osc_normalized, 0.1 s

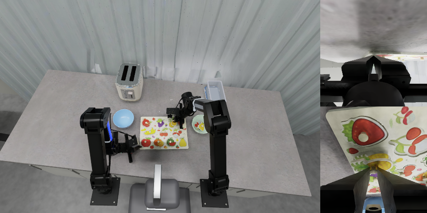R 396 -85 44, -1 44 -90, -100 5 4, 11. L 226 123 16, 23 -80 -56, 96 27 1, 0. Camera -104 19 1037, 52 -1 -86, 2 -100 2

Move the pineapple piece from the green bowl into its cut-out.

[-0.003, 0.004, -0.021, -0.002, -0.006, 0.017, 1.00, -0.001, -0.005, 0.000, 0.000, 0.000, 0.000, 1.00]
